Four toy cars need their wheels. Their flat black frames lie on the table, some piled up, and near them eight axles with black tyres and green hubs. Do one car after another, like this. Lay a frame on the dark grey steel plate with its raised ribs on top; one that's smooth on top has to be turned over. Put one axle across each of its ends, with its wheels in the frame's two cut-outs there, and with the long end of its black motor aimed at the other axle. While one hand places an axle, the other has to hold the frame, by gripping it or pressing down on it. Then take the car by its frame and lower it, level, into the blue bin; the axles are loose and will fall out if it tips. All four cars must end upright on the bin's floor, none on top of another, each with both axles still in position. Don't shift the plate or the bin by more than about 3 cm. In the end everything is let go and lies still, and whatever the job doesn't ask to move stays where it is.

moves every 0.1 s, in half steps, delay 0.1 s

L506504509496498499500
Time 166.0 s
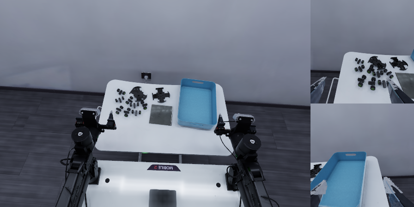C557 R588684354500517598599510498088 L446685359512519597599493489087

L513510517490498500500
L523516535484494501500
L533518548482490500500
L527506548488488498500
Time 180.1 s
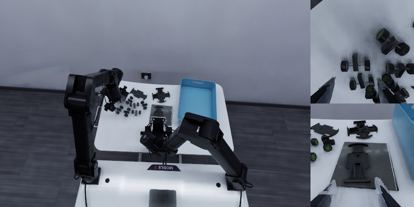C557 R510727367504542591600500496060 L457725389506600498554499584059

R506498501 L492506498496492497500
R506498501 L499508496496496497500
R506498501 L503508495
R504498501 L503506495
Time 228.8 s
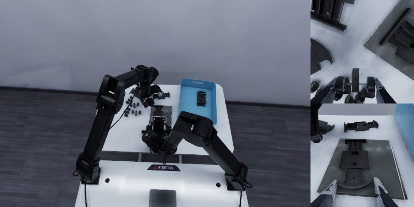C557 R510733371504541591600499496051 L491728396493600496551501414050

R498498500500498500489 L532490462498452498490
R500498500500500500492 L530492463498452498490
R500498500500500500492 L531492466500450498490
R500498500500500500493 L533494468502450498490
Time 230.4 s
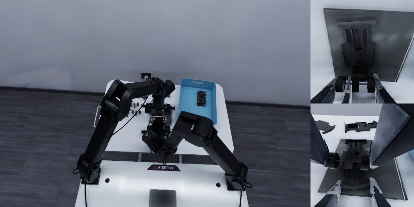C557 R510733371504541591600499496043 L510728375499600495600500492050

L507508493500490500490
L505512495500494500490
L501516496
L498514498
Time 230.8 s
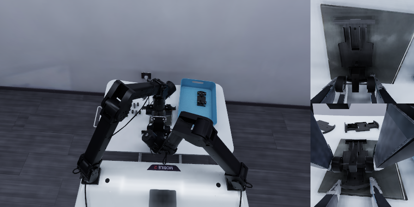C557 R510733371504541591600499496043 L511729375500600496600500496050

L499512496
L499510496
L499508496
L498506498
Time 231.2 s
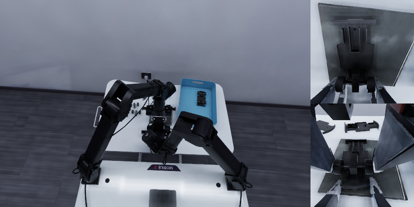C557 R510733371504541591600499496043 L511730375500600496600500497050

L498506498
L499506496
L498504498
L498504498
L498504498
L498504498
L498504498
L498504498
L498504498
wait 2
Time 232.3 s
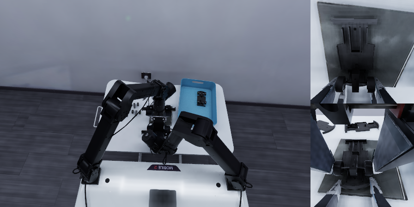C557 R510733371504541591600499496043 L511730375500600496600500497050

hold
L500504498500496500490
L500506498500494500490
L500510498
L500512498500496500490
L502510500
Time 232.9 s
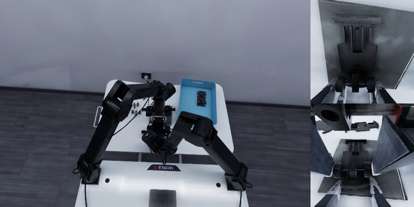C557 R510733371504541591600499496043 L510732374500600495600500500050

L502506500
L502502500500500498516
L502500500500500498516
L502500500500500498511
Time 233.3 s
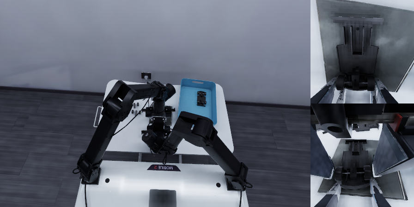C557 R510733371504541591600499496043 L510733374500600495600500501059

hold
L502490500
L502482500
L500468502
L501456504
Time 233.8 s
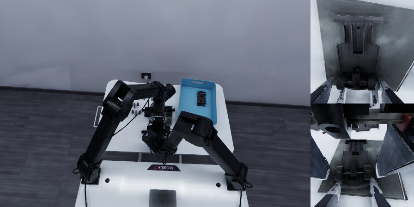C557 R510733371504541591600499496043 L510732374499600495600501501065

L481456523502506498500
L458464538502512498500
L449470543502516500500
L443478548502516500496
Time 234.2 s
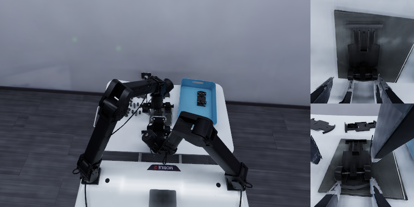C557 R510733371504541591600499496043 L506726378500600495600500497065

L443484550502520498500
L443488552502522498500
L465490534502516498500
L463494533502514498500
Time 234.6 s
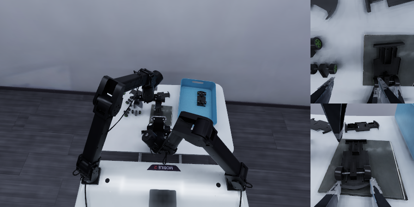C557 R510733371504541591600499496043 L496724387500600496599500488062

L454498538502516500500
L445498548502520500500
L458500534502514500500
L459500532500514500500
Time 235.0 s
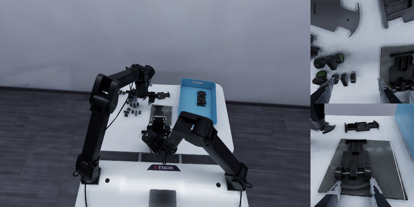C557 R510733371504541591600499496043 L487723394500600497598499480062

L455500540500518500500
L446502546502520498500
L457502530502514500500
L461500531500516500500
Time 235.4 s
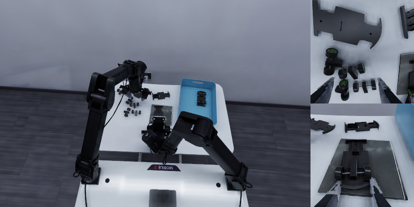C557 R510733371504541591600499496043 L476724402500600497596500472062

L457500540500518500500
L445502548500520498500
L455502530500512500500
L459502530502514500500
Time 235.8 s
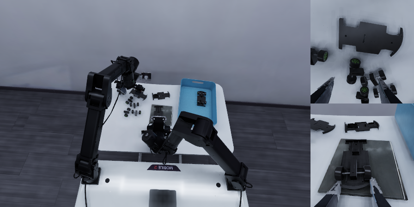C557 R510733371504541591600499496043 L469724409500600498593499464062

L460502537502518500500
L457504540502518498500
L455504532500514500500
L464502525500512500500
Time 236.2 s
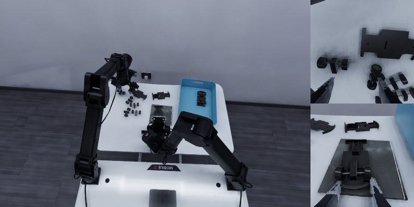C557 R510733371504541591600498496043 L462725415499600499590500456062

L474502519500510500500
L483500515500510498500
L485502511500508498500
L487502512500506500500
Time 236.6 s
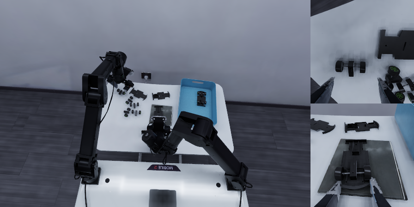C557 R510733371504541591600498496043 L457726419499600499588500452062

L487502512
L488502510500504500500
L493500505
L495504503
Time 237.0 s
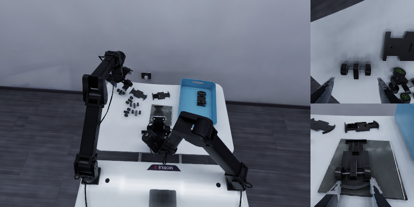C557 R510733371504541591600498496043 L455726421499600499587500450062

L497508504
L497508504
L499506504
L499502504
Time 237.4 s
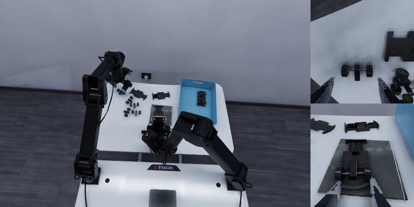C557 R510733371504541591600498496043 L454727421499600498586500449062

hold
L499498504
L499498504
L499498504
L499498504
L499498504
L499498504
L499498504
L499498504
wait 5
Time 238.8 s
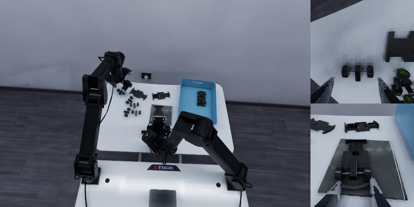C557 R510733371504541591600498496043 L454728421499600499586500449062

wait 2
L502512500
L504524499
L502532498
L502532498
L502526498
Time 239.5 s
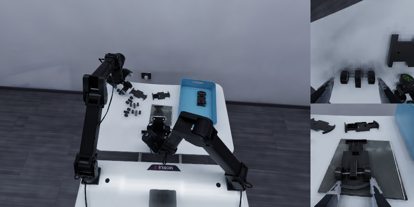C557 R510733371504541591600498496043 L454731421499600499586500449062

L502520498
L501512496
L501508496
L501506496498500500480
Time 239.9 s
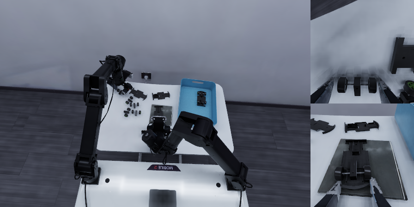C557 R510733371504541591600498496043 L454734421499600499586500449062

L502502498500500500480
L502502498500500500489
L502500498500500500492
L500484498500500500492
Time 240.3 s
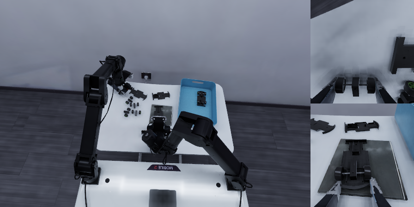C557 R510733371504541591600498496043 L454734421499600499586500449050

L500468498500500500492
L526458485498494500490
L550454473498488500490
L560460467498484500490
L569474461496484499490
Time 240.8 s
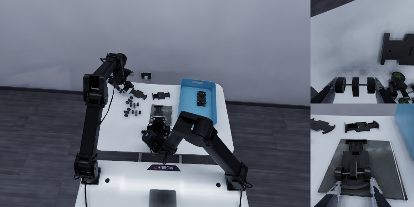C557 R510733371504541591600498496043 L458728419499600498588500453050

L565484460496480499490
L567488461496478499490
L546490475498482500490
L548490475498482500490
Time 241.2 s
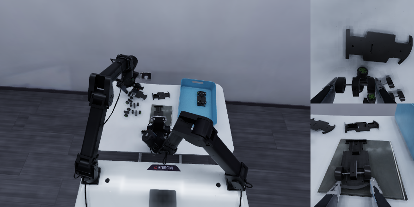C557 R510733371504541591600498496043 L471726412499600496592499461050

L558492467498482500490
L567492463496480499490
L553492472498484500490
L551494471498484500490
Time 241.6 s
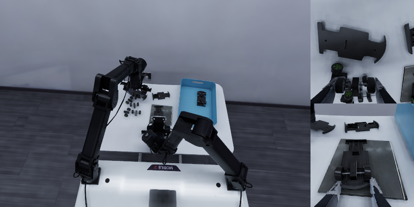C557 R510733371504541591600498496043 L481726406499600494595499470050

L556496466498482502490
L563496462496478501490
L547494469498484502490
L549498469496484501490
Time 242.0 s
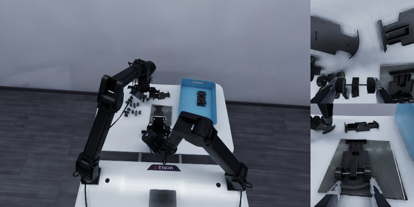C557 R510733371504541591600498496043 L492726401500600493598499479050

L556502464496482501490
L557504462496480501490
L538506473496486501490
L531506478496488501490
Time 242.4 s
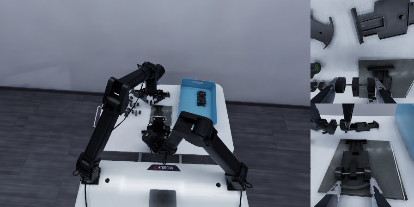C557 R510733371504541591600498496043 L502726396500600492599499488050

L531506478496488501490
L527508479496488501490
L524508480498492502490
L520510482498494502490
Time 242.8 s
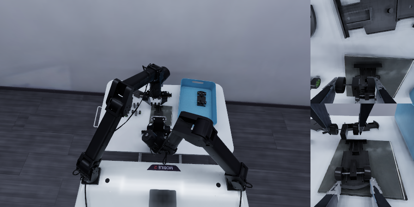C557 R510733371504541591600498496043 L507727393501600491600499495050

L515512487498494502490
L512512490498494502490
L512512490
L508506491
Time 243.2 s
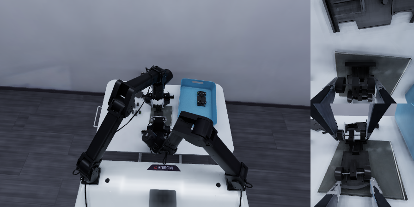C557 R510733371504541591600498496043 L510728391500599490600499497050

L505510495
L501516496
L499516496
L499510496
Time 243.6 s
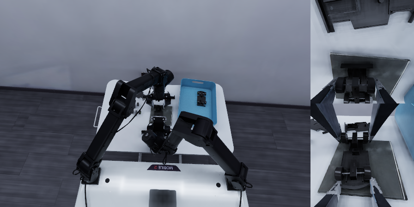C557 R510733371504541591600498496043 L511730391501600490600499498050

L499506496
L499504496
L499504496
L499504494
L499504494
L497504495
L499504496
L499504496
L499502496
L499502496
L499502496
L499502496
L499502496
L499502496
L499502496
L499502496
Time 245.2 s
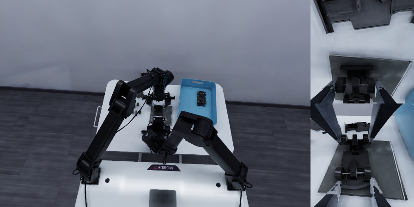C557 R510733371504541591600499496043 L511730391501600490600499498050

hold
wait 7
L501504504
L503508507
L503510505
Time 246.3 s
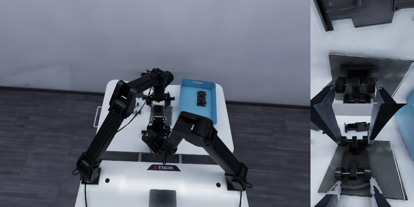C557 R510733371504541591600499496043 L511731390500599490600499498050

L502512502
L500510502
L500508502
L500506502
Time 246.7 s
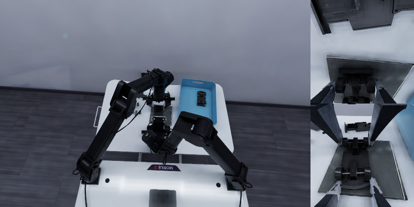C557 R510733371504541591600499496043 L511732391500599490600499498050

L500506502
L500504500
L500504500
hold
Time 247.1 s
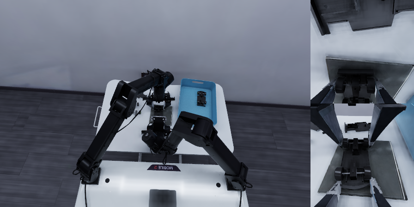C557 R510733371504541591600499496043 L511733391500599489600500498050

hold
L500502502500498500516
L500502500500498500516
L500500500500500500511
L500502502
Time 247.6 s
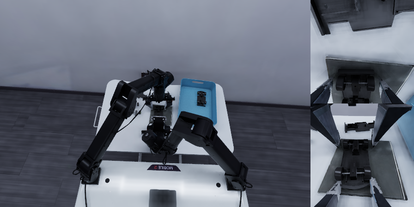C557 R510733371504541591600499496043 L511733391500599490600500499064

L500492502
L500482502
L497470504
L495460503
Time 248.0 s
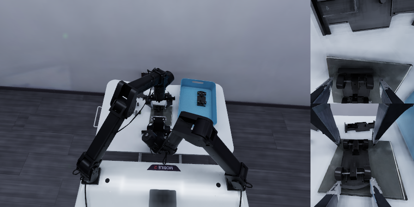C557 R510733371504541591600499496043 L511731391500599489600500499065

L476456516504484503500
L460456529509470504500
R500500500500500502525 L447464538513460507495
R500500500500500502525 L438478543514456509495
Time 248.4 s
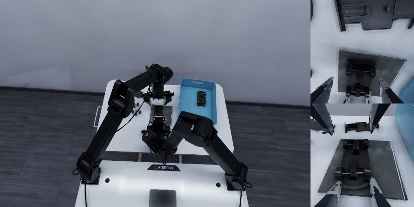C557 R510733371504541591600499496047 L508725393500600492600501509064

R498500500498500500516 L443486541514456509500
R498500500 L445488540516458509500
R499486496 L445488540517458507500
R500472492496500501500 L445488540517456507500
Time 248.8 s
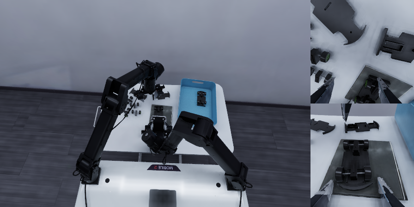C557 R510732371504542591600498496067 L497723400495600499593505536061

R500470500481498502500 L445490542517456507500
R502480509465498499500 L443492541516456509500
R501494515455498499500 L441492539516456509500
R505504515451498498500 L443492539516456509500
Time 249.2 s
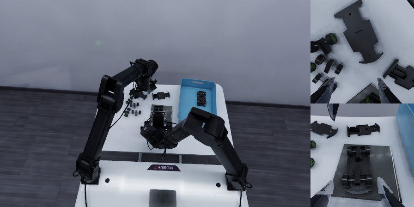C557 R510725373503555584600500496067 L486723407489599506578505562061

R505510513449498498500 L443492538514458509500
R505510513451496498500 L448492536514462509500
R503508505465498499500 L465498523509474506500
R503508505465498499500 L470504518507480506500
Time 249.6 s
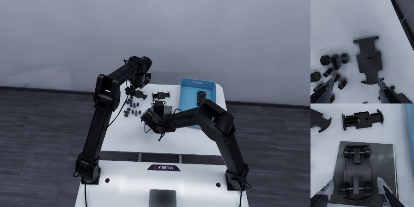C557 R510726377503573568600499497067 L478722413484598510563502577061

R500506508461498500500 L470504518507480506500
R505508507469498500500 L476502516507484506500
R510516502466498497500 L481502513505488505500
R504516501464496497500 L483502513505490505500
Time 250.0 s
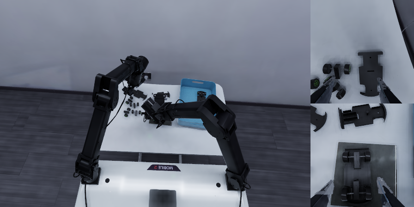C557 R510725380502584554600500496067 L474723415482598511554501584061

R502510502470496498500 L483502511505492505500
R506510501472496496500 L486506507503494505500
R504512499470496498500 L491508506503496505500
R503510496476498499500 L491508504
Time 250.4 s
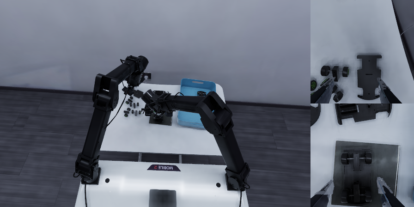C557 R510725383502592540600499498067 L473723416480597512551500586061

R505510495480498498500 L491506504
R503510495480498498500 L493504503
R501508496482498500500 L493504503
R505508495484498499500 L491504502
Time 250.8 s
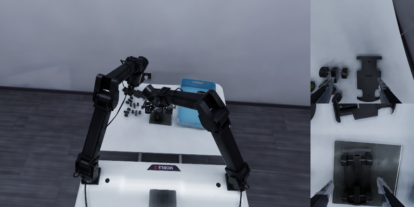C557 R510726384501596530600499498067 L473724416480597512551500586061

R504510493488498498500 L491502502
R502510492492498498500 L493502503
R502508492494498501500 L493502503
R500506492 L493500503
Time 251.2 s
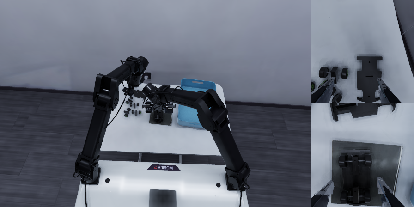C557 R510726384502596527600499498067 L473724416480597512551500586061

R502506492 L493500503
R499506494 L493500503
R499504494 L493500503
R499504496 L491500502
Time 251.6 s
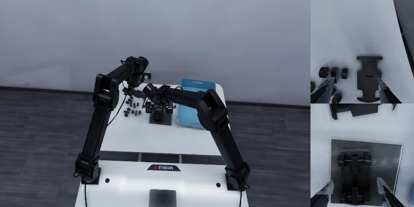C557 R510727384502596526600499498067 L473724416480597512551500586061

R499504496 L491500502
R499504494 L495500503
R499504496 L495500503
R499504496 L496500501
R499504494 L496500501
R499504496 L496500501
R499504496 L496500501
R499504494 L496500501
R499504494 L496500501
R499504496 L496500501
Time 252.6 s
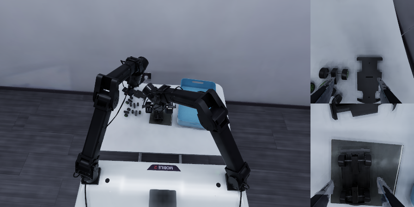C557 R510727384502596526600499498067 L473724416479597512551500586061

R499504496 L496500501
R499504494
R499504494
R499504494
R499504496
R499504494
